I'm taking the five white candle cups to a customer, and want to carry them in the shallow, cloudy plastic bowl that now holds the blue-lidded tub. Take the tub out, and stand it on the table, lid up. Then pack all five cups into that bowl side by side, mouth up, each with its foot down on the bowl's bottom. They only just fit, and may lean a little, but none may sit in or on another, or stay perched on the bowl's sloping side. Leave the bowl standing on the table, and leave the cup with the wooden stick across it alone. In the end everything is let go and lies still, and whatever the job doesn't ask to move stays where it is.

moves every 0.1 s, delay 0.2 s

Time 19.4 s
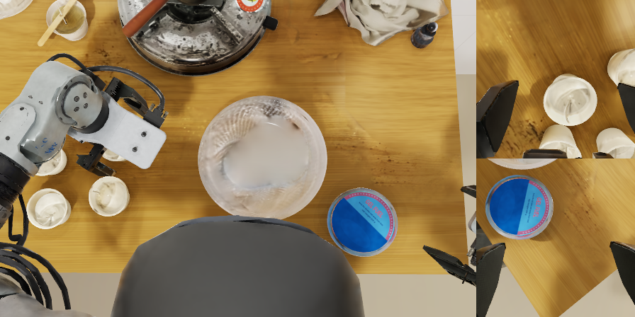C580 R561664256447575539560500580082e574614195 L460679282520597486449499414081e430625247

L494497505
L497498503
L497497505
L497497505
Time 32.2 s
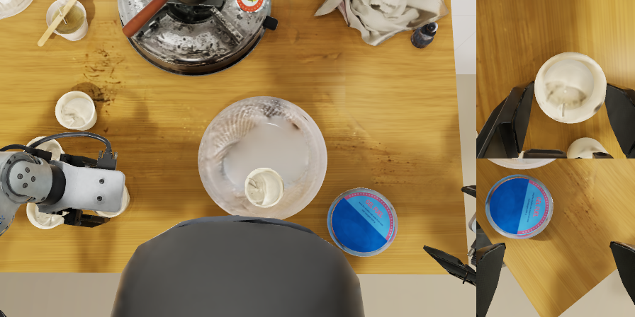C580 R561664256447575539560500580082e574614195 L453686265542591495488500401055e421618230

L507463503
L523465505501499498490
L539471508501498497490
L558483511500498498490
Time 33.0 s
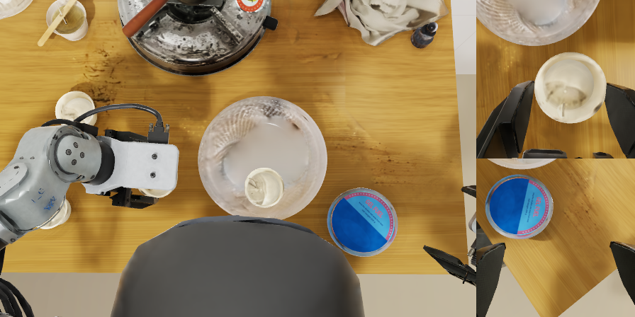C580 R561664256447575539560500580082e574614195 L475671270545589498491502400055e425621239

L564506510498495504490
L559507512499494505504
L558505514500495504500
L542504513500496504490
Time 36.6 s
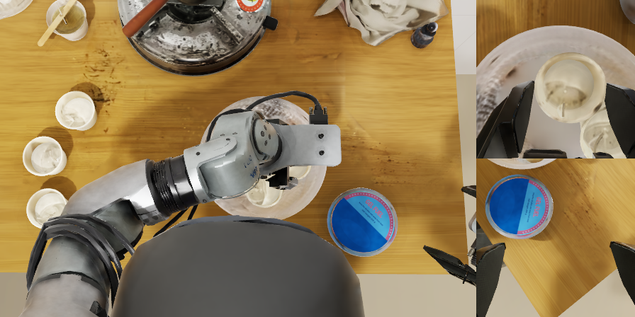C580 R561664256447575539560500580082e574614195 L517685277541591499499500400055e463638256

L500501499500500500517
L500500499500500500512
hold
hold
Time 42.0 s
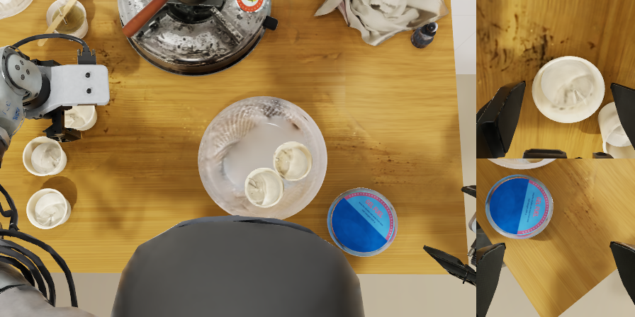C580 R561664256447575539560500580082e574614195 L441686296520598501509499400070e432623252

L500500500500500500477
L500500500500500500477
L500500500500500500487
L500500500500500500495
L500500500500500500495
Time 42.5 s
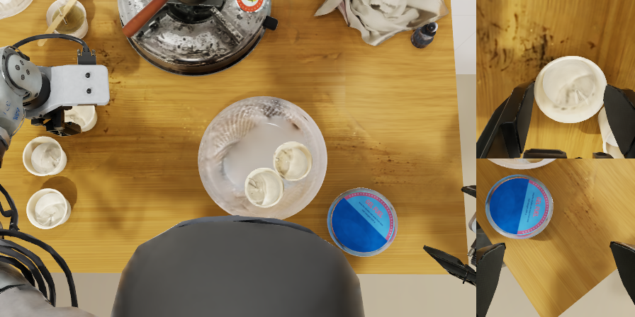C580 R561664256447575539560500580082e574614195 L441686296520598501509499400053e432623252

L500500500500500500495
L500493500500500500505
L500486500
L504472500
L508462501501501499500
L528465500501504498500
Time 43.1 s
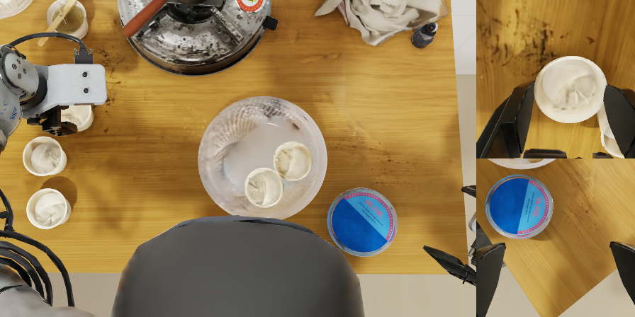C580 R561664256447575539560500580082e574614195 L439684295518598501509499400053e431621251

L545473498501506498500
L565486494500509498500
L574494492500511499500
L579499491500512500500
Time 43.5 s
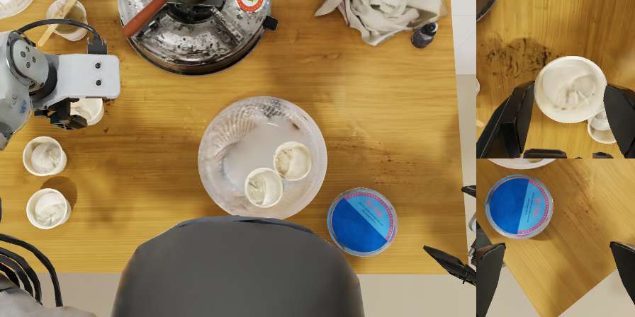C580 R561664256447575539560500580082e574614195 L449674295519598501504500400053e430618251

L576500492501511501500
L575500492501510501500
L573501491500510501500
L570501493501510502500
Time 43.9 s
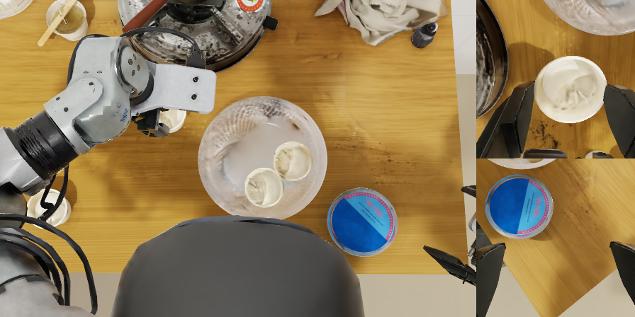C580 R561664256447575539560500580082e574614195 L478673292521598497489499401053e440622259

L566501494501509502500
L549501497501507502500
L535501499501505501500
L516500502
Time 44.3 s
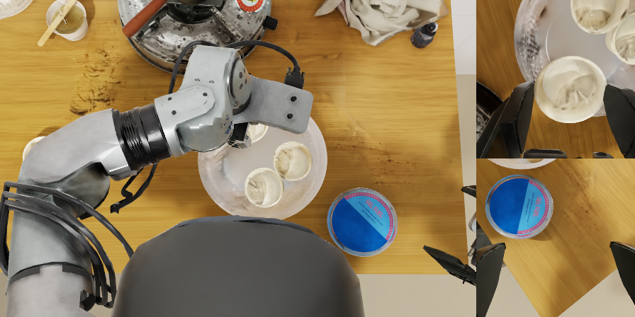C580 R561664256447575539560500580082e574614195 L506673287520598493474499403053e459625266

L508499502
L502497503
L503497502
L503497502
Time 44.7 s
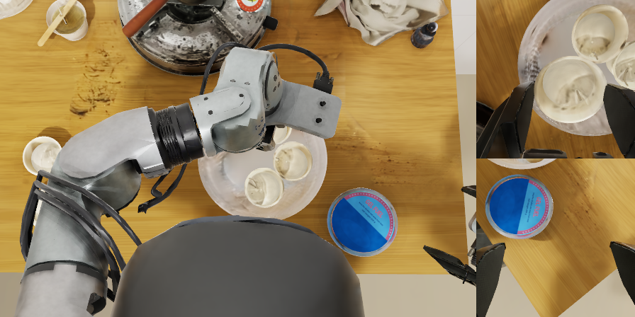C580 R561664256447575539560500580082e574614195 L509674287519598493474498404053e465625266

L503497502
L502497502
L501498501
hold
hold
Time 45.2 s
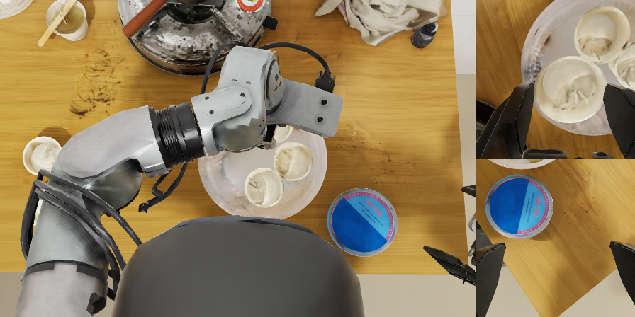C580 R561664256447575539560500580082e574614195 L510674288519598494473499404053e465624267

hold
L500503501
L499506503
L498516503
L497525501
L498528499
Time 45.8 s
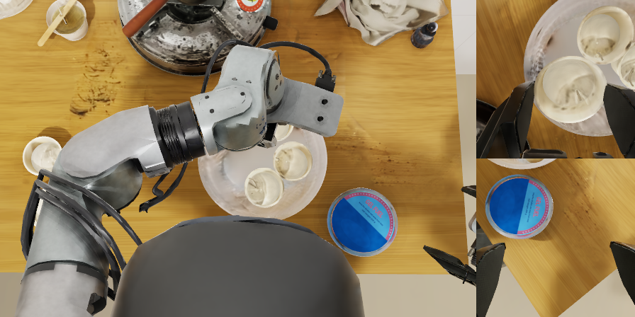C580 R561664256447575539560500580082e574614195 L510675289520598494472500404053e466625266

L500527499
L499520499
L498514499
L498507498
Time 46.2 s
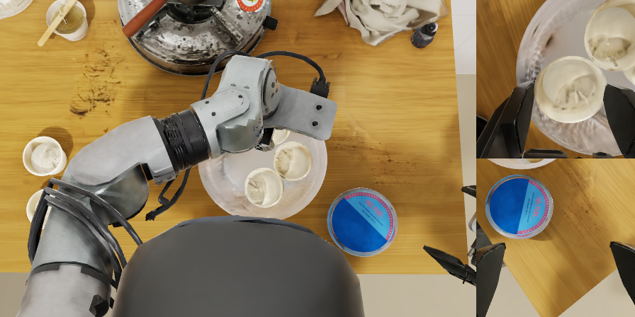C580 R561664256447575539560500580082e574614195 L510683289520598494473500404053e467628264

L498505498
L499504498
L499504498
L498504498
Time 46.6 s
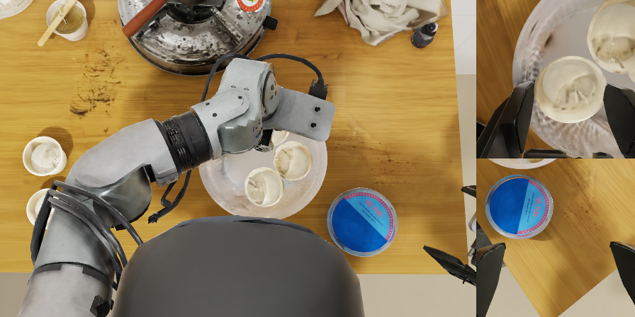C580 R561664256447575539560500580082e574614195 L510685289520598495473500404053e467629264

L498503498
L499502498
L499501499
L499501499
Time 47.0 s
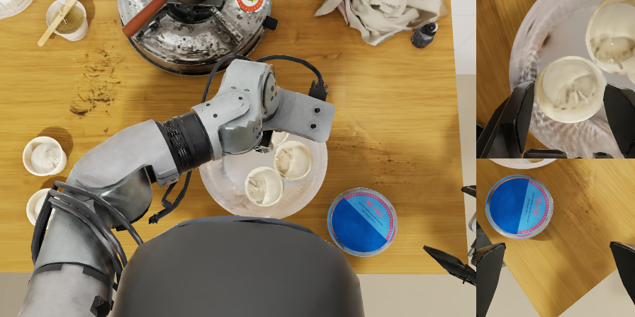C580 R561664256447575539560500580082e574614195 L510685289520598494473500404053e467629264

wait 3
L500500499499500500518
L500500499499500500518
L500500500500499500512
hold
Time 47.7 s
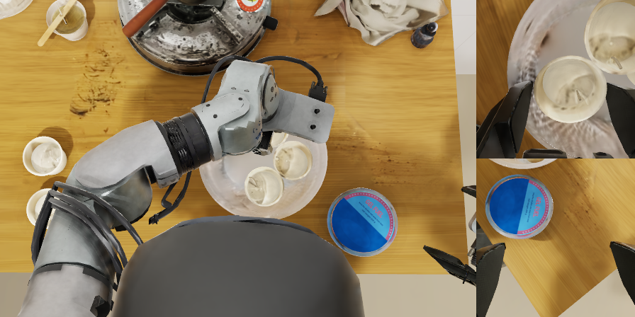C580 R561664256447575539560500580082e574614195 L509685289519598494473500404063e467629264

hold
hold
hold
L501494500
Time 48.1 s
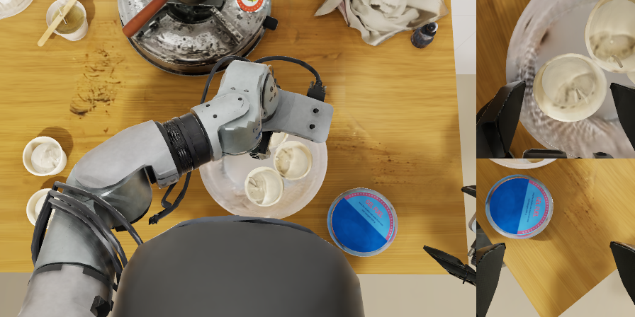C580 R561664256447575539560500580082e574614195 L509686289519598494474499404069e467629264

L501489500
L495479500
L488473500
L470477497500501500500
L458483494
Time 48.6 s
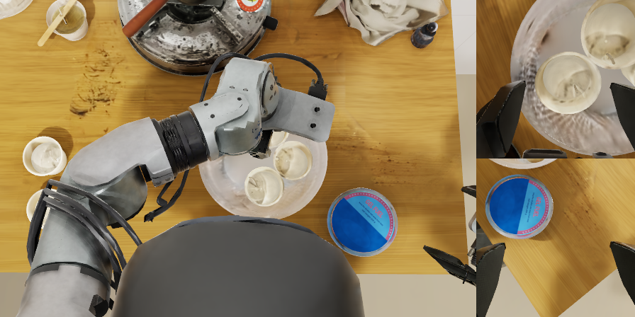C580 R561664256447575539560500580082e574614195 L508682289519598495474500404069e464628264

L443492491
L440496489499503498500
L436497490500504498500
L437497491500504497500
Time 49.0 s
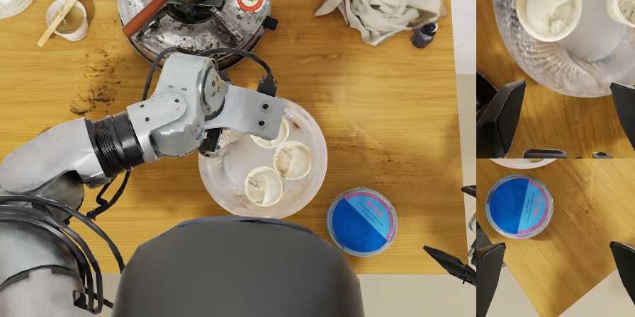C580 R561664256447575539560500580082e574614195 L486678287517598495475499403069e446624261

L437497492501504497500
L437497493501504497500
L435497495501503497500
L433498495501502498500
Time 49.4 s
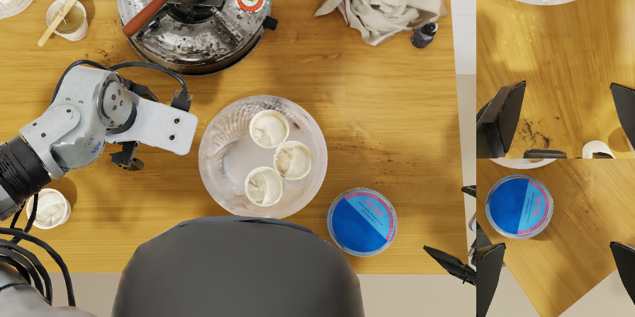C580 R561664256447575539560500580082e574614195 L465678283517598493471498404069e431620251

L434499496
L435499496
L449499497501501498500
L461498497
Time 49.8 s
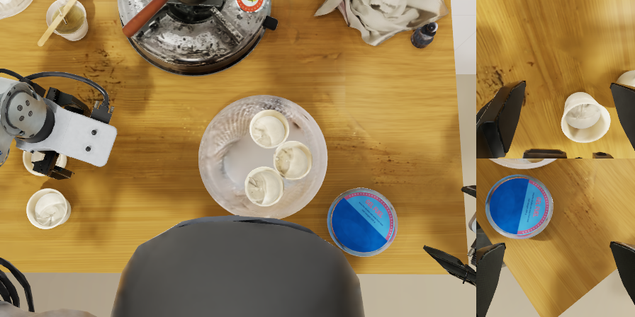C580 R561664256447575539560500580082e574614195 L439678281518598492468498405069e424614243

L478498498
L488499498
L494499499
L495499499
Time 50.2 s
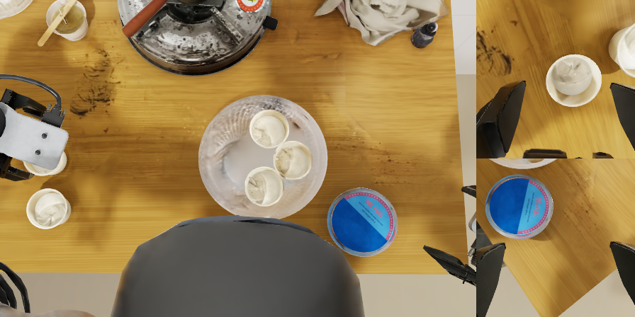C580 R561664256447575539560500580082e574614195 L431678280520598493466500406069e423613242

L495500499
L495499499
L496499499
L498499499
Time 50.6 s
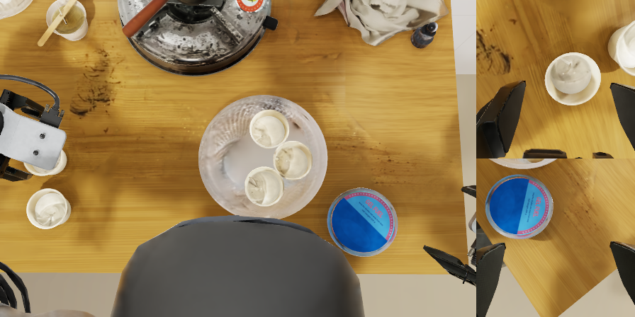C580 R561664256447575539560500580082e574614195 L430678280520598493466500406069e423613242

L498500500
hold
hold
hold
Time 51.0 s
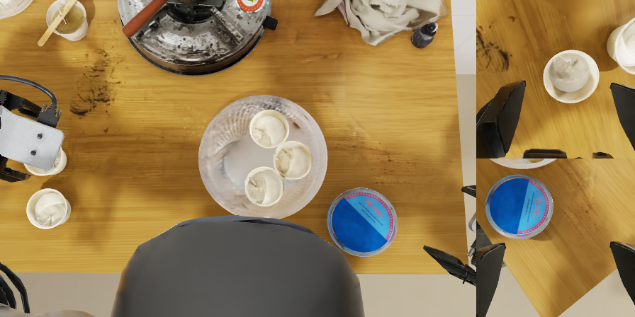C580 R561664256447575539560500580082e574614195 L430678280520598493468499405069e423613242

hold
L500504499
L500508497
L498516496
L498522496
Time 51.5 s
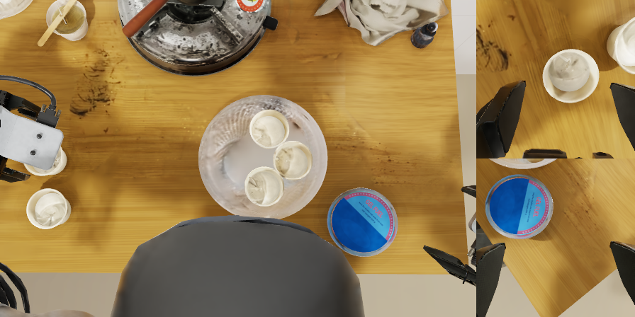C580 R561664256447575539560500580082e574614195 L430678280520598493468499405069e423614242

L497521497
L496516497
L496509497
L497504498
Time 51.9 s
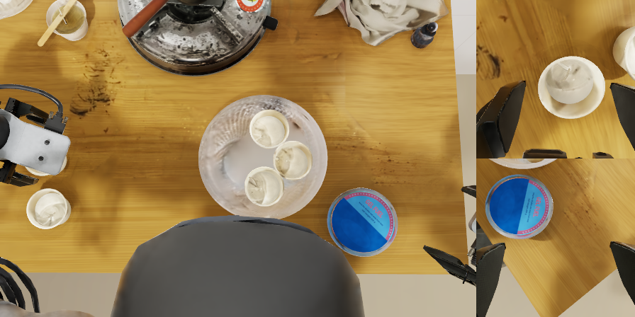C580 R561664256447575539560500580082e574614195 L430684279521598493468500405069e424617243

L498502498
L498502498
L499502498
L499502498
